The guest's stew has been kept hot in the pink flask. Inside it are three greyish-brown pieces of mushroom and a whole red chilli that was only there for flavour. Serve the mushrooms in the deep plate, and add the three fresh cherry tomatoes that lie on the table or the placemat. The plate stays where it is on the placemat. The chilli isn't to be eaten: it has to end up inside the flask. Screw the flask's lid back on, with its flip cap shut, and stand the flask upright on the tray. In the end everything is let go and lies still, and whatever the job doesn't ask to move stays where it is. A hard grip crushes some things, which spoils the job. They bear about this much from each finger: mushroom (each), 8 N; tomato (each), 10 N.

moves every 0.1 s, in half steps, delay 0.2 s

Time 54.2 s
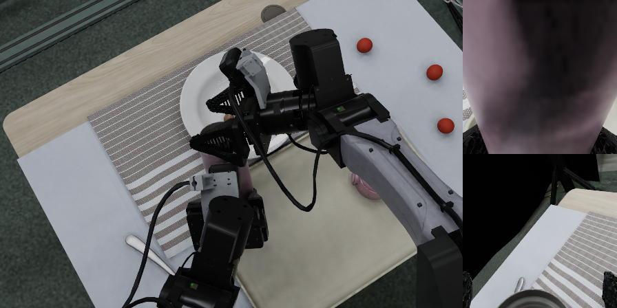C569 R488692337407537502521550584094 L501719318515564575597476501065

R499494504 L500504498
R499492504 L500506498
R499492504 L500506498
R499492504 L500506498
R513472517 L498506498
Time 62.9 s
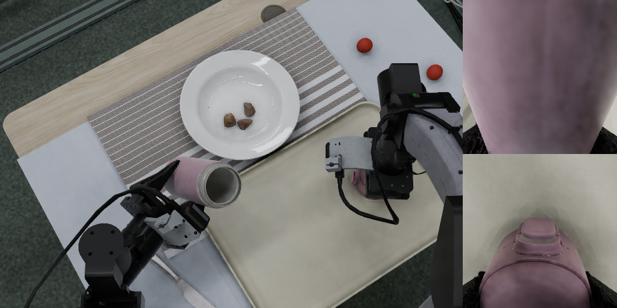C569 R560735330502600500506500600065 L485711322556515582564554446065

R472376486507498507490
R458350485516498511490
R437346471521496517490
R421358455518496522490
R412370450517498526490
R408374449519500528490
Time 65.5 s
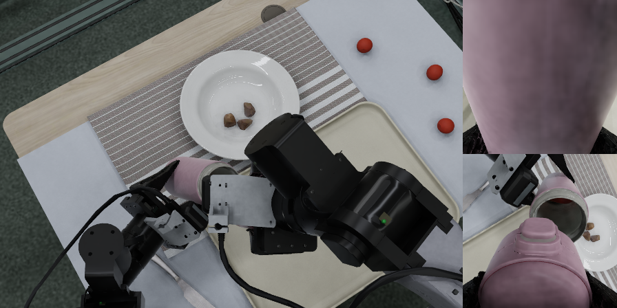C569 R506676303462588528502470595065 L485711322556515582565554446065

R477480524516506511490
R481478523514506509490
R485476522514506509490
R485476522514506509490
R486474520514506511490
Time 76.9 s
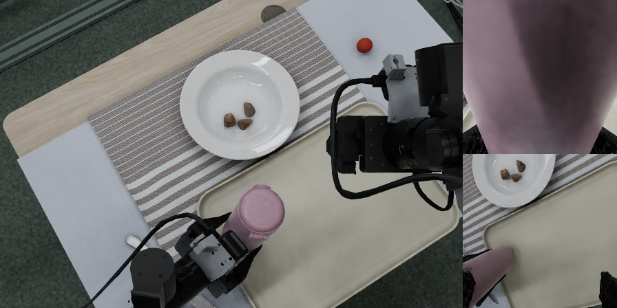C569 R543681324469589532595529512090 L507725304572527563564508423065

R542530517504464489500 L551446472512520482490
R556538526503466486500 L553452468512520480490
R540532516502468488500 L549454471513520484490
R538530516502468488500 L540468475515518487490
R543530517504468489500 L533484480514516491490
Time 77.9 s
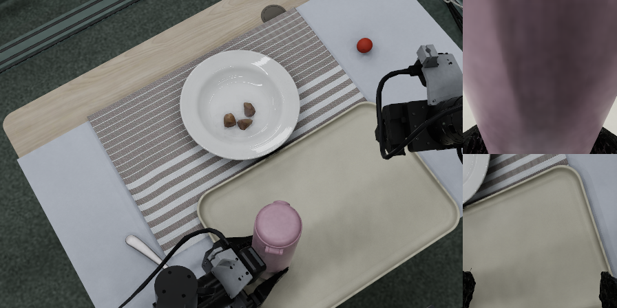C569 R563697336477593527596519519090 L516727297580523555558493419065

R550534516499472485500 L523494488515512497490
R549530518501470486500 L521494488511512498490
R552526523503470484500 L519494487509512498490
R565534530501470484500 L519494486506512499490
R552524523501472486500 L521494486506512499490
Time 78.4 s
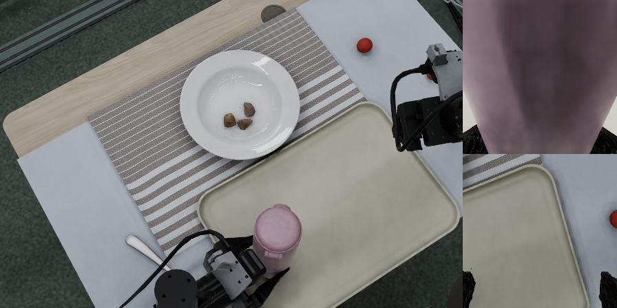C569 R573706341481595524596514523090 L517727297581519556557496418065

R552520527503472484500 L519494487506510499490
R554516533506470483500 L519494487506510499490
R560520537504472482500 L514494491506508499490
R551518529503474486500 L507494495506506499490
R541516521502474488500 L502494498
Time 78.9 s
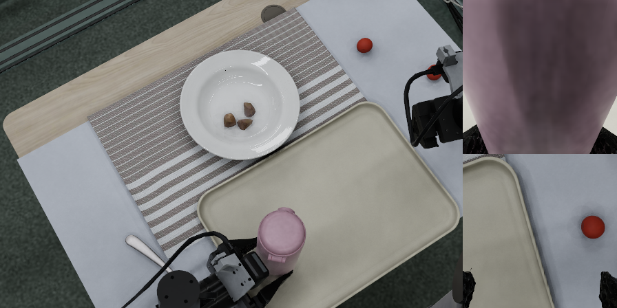C569 R583715346485597521596509527090 L518727295583519553555496416065

R533510517502474488500 L502494502
R531508517502474490500 L499494504
R528508514502476490500 L499494504
R526504511502476492500 L499494504
R523500509502478492500 L499494504
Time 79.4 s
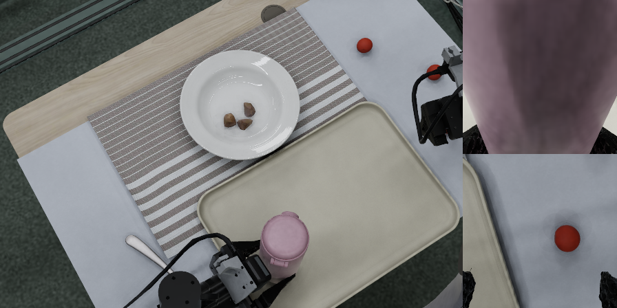C569 R589722350489597521595505529090 L519727295584518551553497415065

R519502508499478494500 L499494504
R519502506499478494500 L499496504
R519502506499478494500 L499496504
R519498506501478494500 L499498504
R516492503501478494500
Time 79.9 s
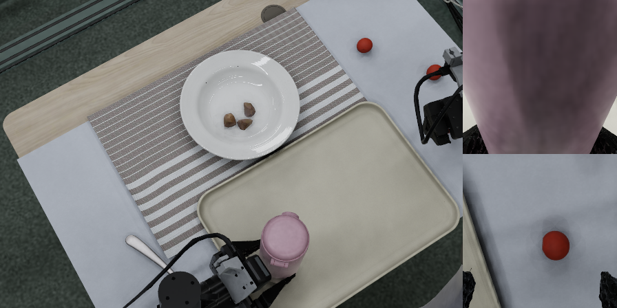C569 R591725351490597521595503531090 L519727295584517551553498415065

R512490502501478496500
R508490500499480496500
R509490498499480496500
R509490498499480496500
R507490497498480498500
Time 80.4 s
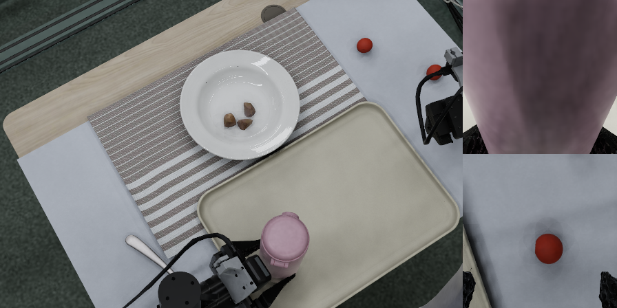C569 R592726352491597522595502531090 L519727295584517552553498415065

R505490497496482497500
R502494492496484497500
R495500487494486499500
R495502487494490501500
R496502491496494501500
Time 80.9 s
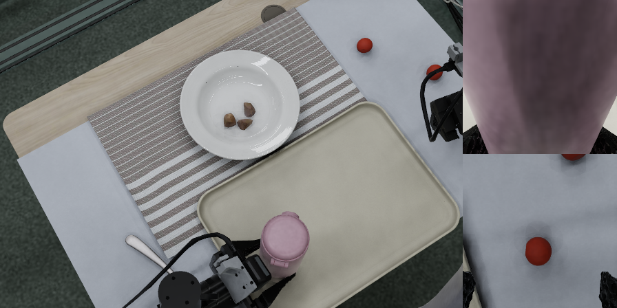C569 R594724354492597523593499536090 L519727295584517552553498415065

hold
hold
hold
hold
hold
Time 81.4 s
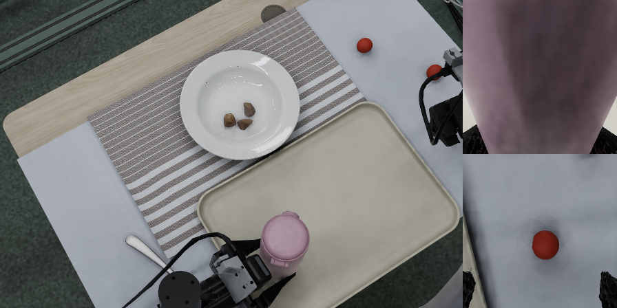C569 R593725352491598520592501540090 L519727295584517552553498415065

R503518507502502500460 L500500500498498500530
R506536509502502500460 L500500500500498500530
R505552513502502500479 L498504500498498502520
R503562515 L497514495491498502500
R497566514 L479500483491498502500
R495566513 L461482472491498502500
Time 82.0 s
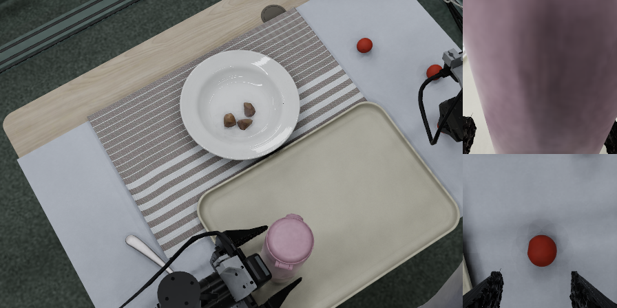C569 R594728353491598519592501540050 L520725296584514552553501415093

R494548511 L446466456491500502500
R494530509 L436454452491502502500
R493516505 L439456447491506502500
R493514503 L448472443487508502500
R492514498 L461488443484508501500
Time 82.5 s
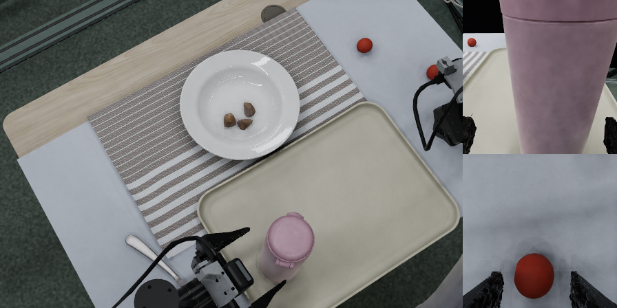C569 R595736355491598519592501540050 L511716293582513556556503417093

R490514498 L470498447482510500500
R493510496 L475504450482508500500
R496504501 L477504454482508500500
R495500503 L481508455484508499500
R495498503 L486510460484508499500
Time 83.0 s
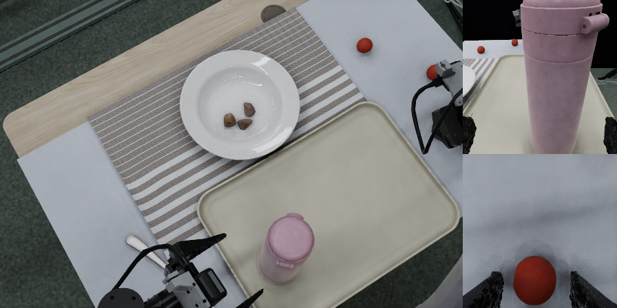C569 R595738354491598519592501539050 L503708289582513555555504417093

R496498501 L488514461484506499500
R496498501 L490510461484506499500
R496498499 L487508463486506499500
R496498499 L487508465486506499500
R496498499 L493512466486506497500
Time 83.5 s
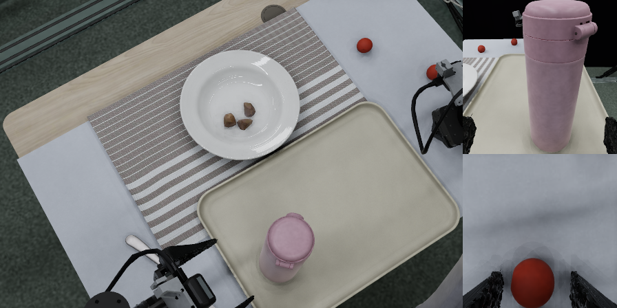C569 R595738355491598520592500538050 L500706286582514555555503416093

R498498500 L498516469486506497500
R498496500 L500518471486506497500
L500518471486504497500
L499518473486504497500
L499518473486504497500
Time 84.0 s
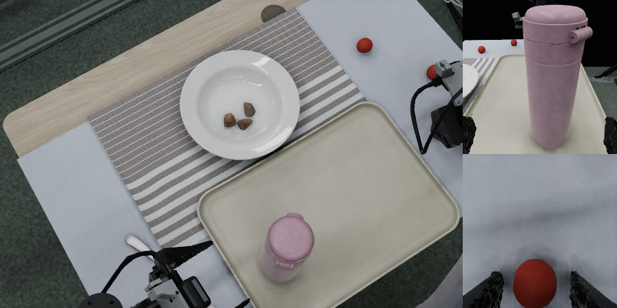C569 R594738355491598520592501538050 L499705285583514554554503416093

L500512480488504498500
L499508485492504498500
L500504492
L501504496
hold
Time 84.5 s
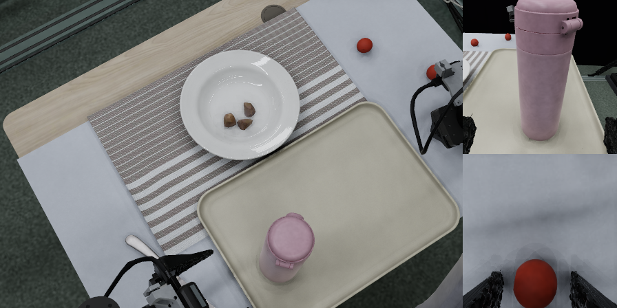C569 R594738355491598520592501538050 L499707283584516552553498415093

hold
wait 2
R500498502500500498495
R502498502500500498495
R502498502500500498495
R502498500500500500495
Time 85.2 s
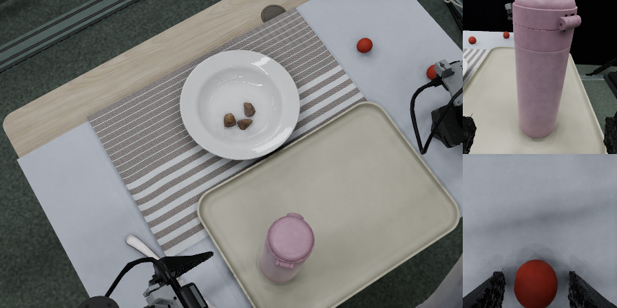C569 R594738355491598520592501539046 L499707282584517551553497415093

R502498500500500500495
R502498500500500498495
R502498500500500498495
R502498500500500498495
R502498500500500500495
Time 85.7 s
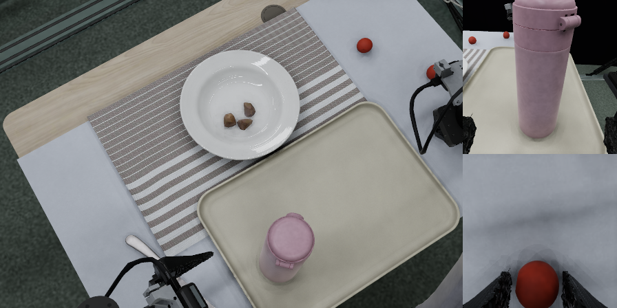C569 R594738355491598520592501539037 L499707282584517551553497415093

R502498500500500500495
R502498500500500498495
R502498500500500498495
R502498500500500500495
R502498500500500500495
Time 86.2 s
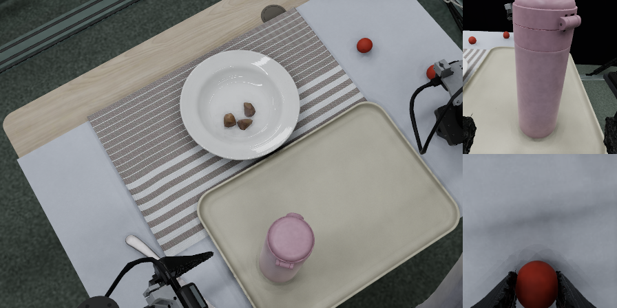C569 R594738355491598520592501539028 L499707282584517551553497415093

hold
hold
hold
hold
hold
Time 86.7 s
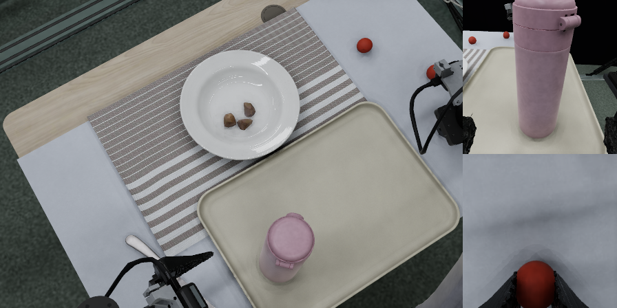C569 R594738355491598520592501539023 L499707282584517551553497415093

R502462502
R500426502
R482406507
R466402507
R436432503498502500500
R416460499494504501500
R431482498491506502500
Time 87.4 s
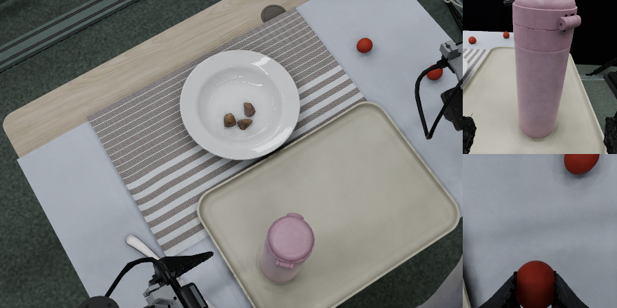C569 R592725357492597523592498540023 L499707282584517551553497415093

R434490501494510501500
R435494507496512499500
R424494513498512500500
R443494509500510500500
R445494511500512500500
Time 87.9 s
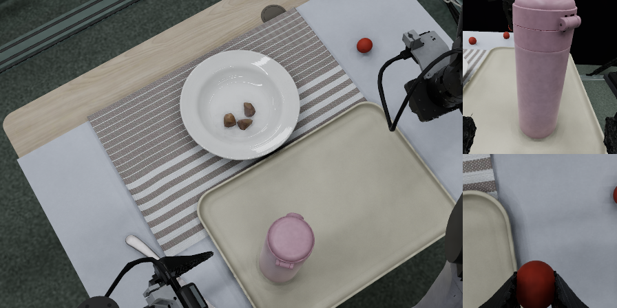C569 R576722359491597520591500541023 L499707282584517551553497415093

R444494513500514498500
R431496519502512498500
R443494517502508498500
R445494521502510498500
R443496527503512496500
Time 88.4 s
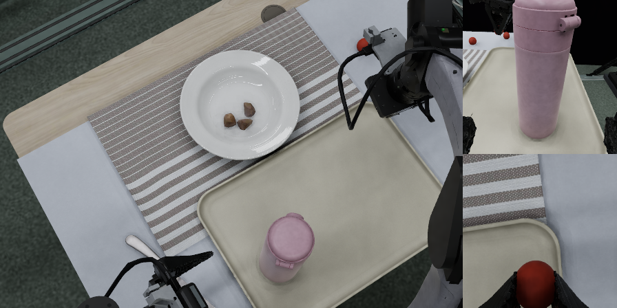C569 R561722359490598519592501539023 L499707282584517551553497415093

R429498528503512496500
R443508521500510498500
R443520519496510499500
R443526519494512499500
R430528525495512497500
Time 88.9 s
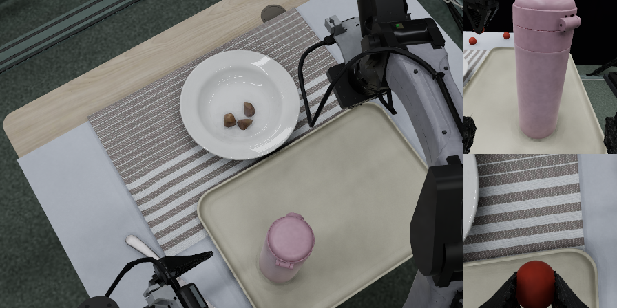C569 R546718362490597523592500539023 L499707282584517551553497415093

R443528517495510497500
R442526517493510496500
R442526517493512496500
R430528523493512496500
R446530514493510496500
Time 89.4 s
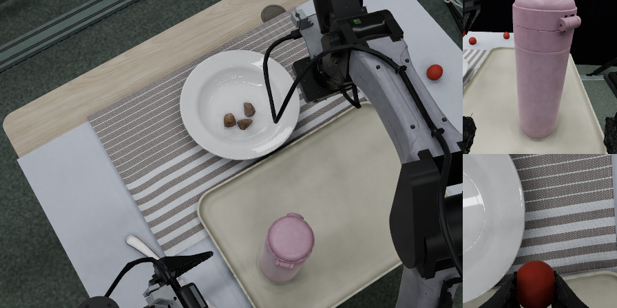C569 R534718365490597523593501537023 L499707282584517551553497415093

R445532511493510494500
R444532513493512494500
R429532518493512494500
R445534511493510494500
R445538509491510494500
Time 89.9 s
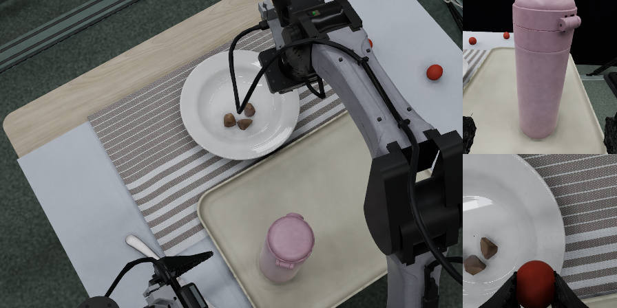C569 R520717369490597524594501534023 L499707282584517551553497415093

R447542512491510492500
R447542518493510493500
R445556509493508493500
R453564503491508492500
R470560506491510492500
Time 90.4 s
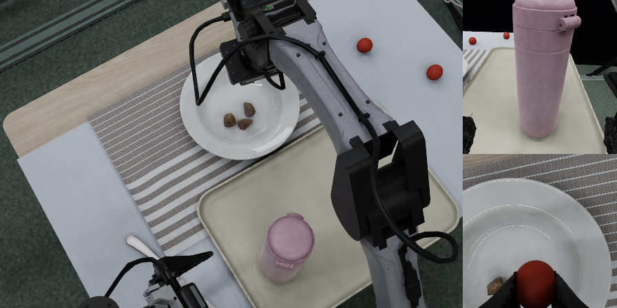C569 R506718372490596525594502533023 L499707282584517551553497415093

R484566507493510493500
R497566505493508493500
R499566506495506493500
R499570506495506493500
R499574506495504493500
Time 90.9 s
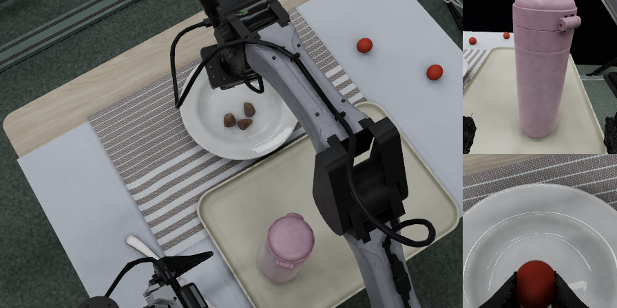C569 R500722372490597523595502531023 L499707282584517551553497415093

R499578504495504493500
R501578504495504493500
R499576504495504493500
R499574506497504493500
R499570506497504493500
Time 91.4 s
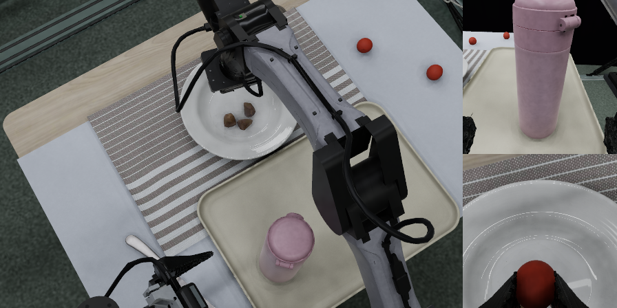C569 R500725372491597522595502531023 L499707282584517551553497415093

R501566504495504493500
R501558504497504493500
R501556504497502493500
R501556504497502493500
R502554502495502493500
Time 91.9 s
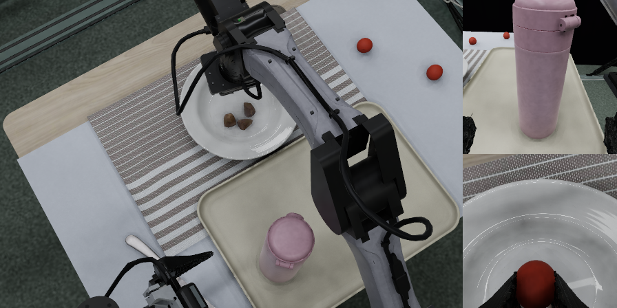C569 R500727372491597523595502530023 L499707282584517551553497415093

R502548500495502493500
R502532498497502495500
R500512500
R499496504
R499492504
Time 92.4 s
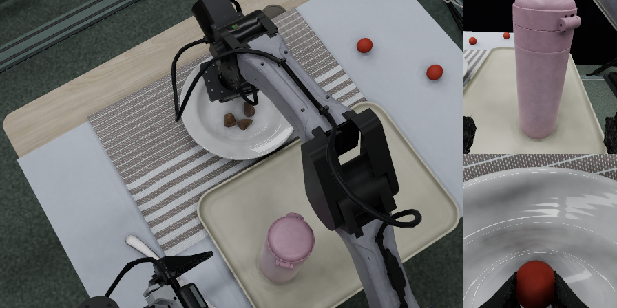C569 R500735372494598520595499530023 L499707282584517551553497415093

R500494502
R500494500
R500494500
R500494500
R500494500
R500494500
R500494500
R500494500
R500494500500500500514
R500494502500500500514
R500496500500500500508
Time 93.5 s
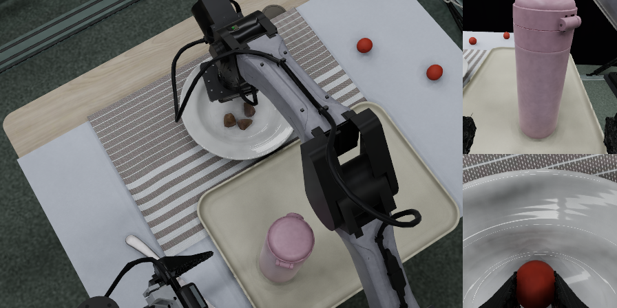C569 R500735372495598521596499529026 L499707282584517552553498415093

R500494500
R500496500
R500496500
R505464503
R509434504
R533422511502500500500
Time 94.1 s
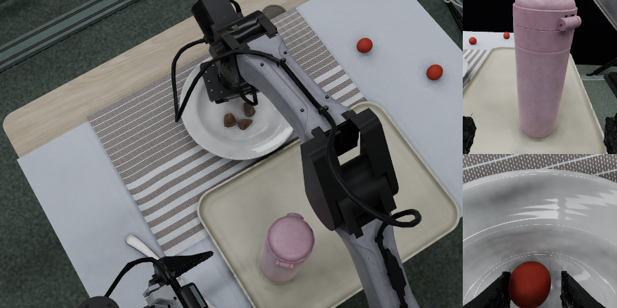C569 R500735372495598521596499529037 L499707282584517552553498415093

R559436512500498500500
R586460509
R602460519500496500500
R592458519504494503500
R585466515505492503500
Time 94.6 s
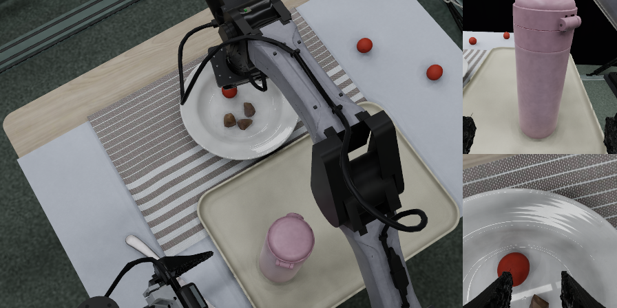C569 R506726376495597522596498528037 L499707282584517552553498415093

R577476514505488505500
R576484519505486505500
R580484526507488507500
R583482531511488508500
R580480528511488508500
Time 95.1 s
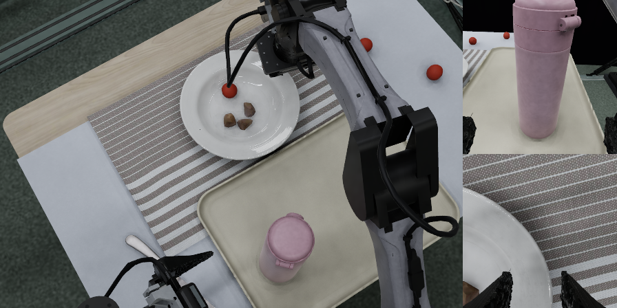C569 R524724379496597522596498528037 L499707282584517552553498415093

R578476530511486506500
R575474532513486507500
R573474531513486507500
R575476534515486507500
R571480535515488507500
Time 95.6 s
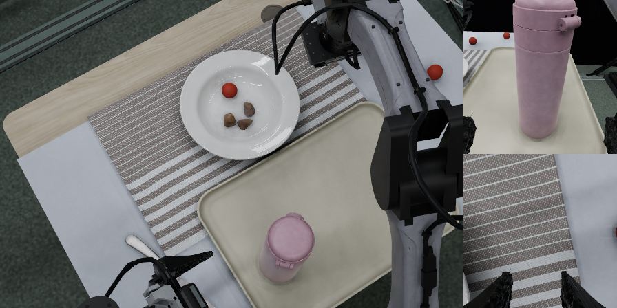C569 R542724384495597523596498529037 L499707282584517552553498415093

R560482535513488507500
R542482533513488507500
R531492531511488506500
R522512521507488507500
R521524518505490507500
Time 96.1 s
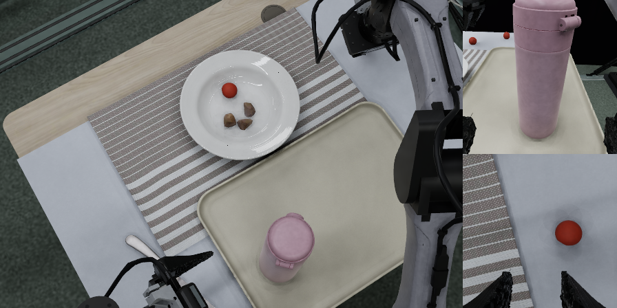C569 R556721388494596528595498530037 L499707282584517552553498415093

R521526518503490507500
R519530516503492505500
R517534516501492504500
R515530517503492505500
R517534516501494506500
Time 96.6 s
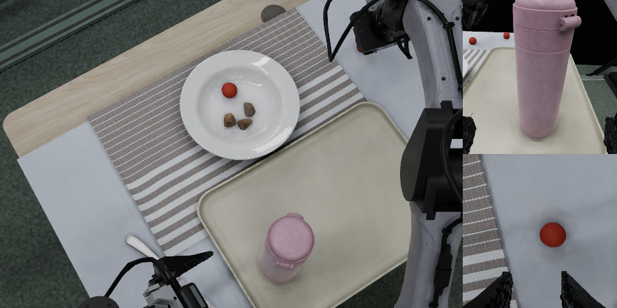C569 R559721389492595529595498532037 L499707282584517552553498415093

R515532515501494506500
R512528513501494506500
R505520513503494505500
R501516515505494505500
R501516515503494505500
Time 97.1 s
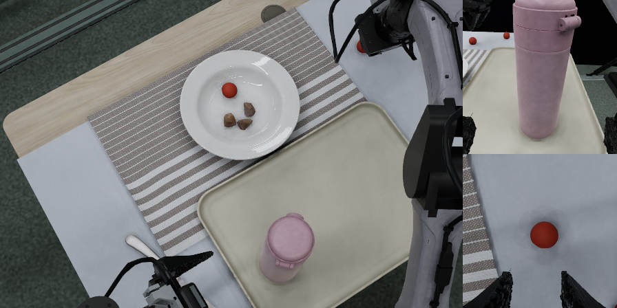C569 R562724390492596528594498533037 L499707282584517552553498415093

R502516511503494505500
R502516509501496504500
R503514505
R502510502
R498506500
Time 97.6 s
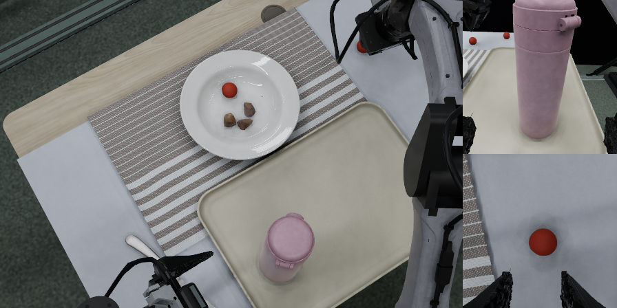C569 R562725392490595530594499535037 L499707282584517552553498415093

R498504498
R499504496
R499504496
R499504496
R499504496
R501504496
R501504496
R501504496
R501504496
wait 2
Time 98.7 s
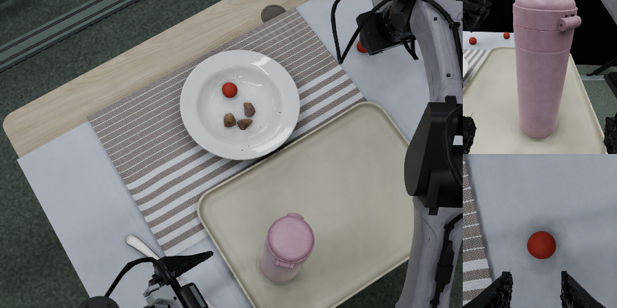C569 R562725392489595530594500535037 L499707282584517552553498415093

hold
hold
R501516506500500500513
R501534515500500500513
R502532513500500500506
R499536514
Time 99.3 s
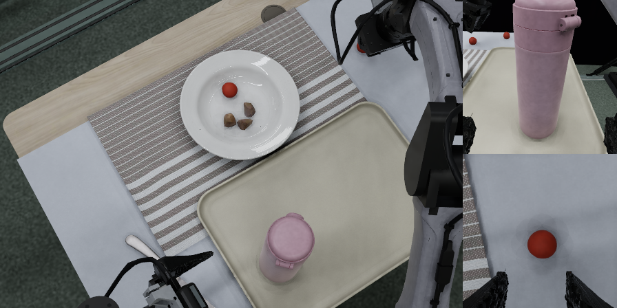C569 R562726392489595530594500535046 L499707282584517552553498415093

R499528516
R498524520
R499518516
R497516514
R495512513
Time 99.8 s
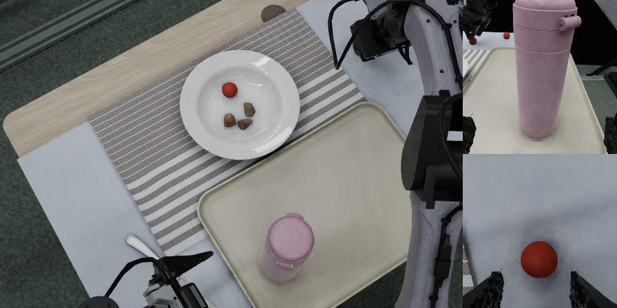C569 R562734394489595529594500535049 L499707282584517552553498415093

R495512513
R495514513
R495516513
R496516511
R496510509
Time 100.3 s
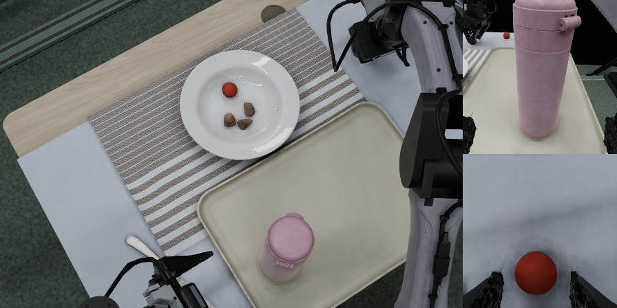C569 R562737395489595529594500535049 L499707282584517552553498415093

R496502509
R496498507
R496498507
R496498507
R497498505
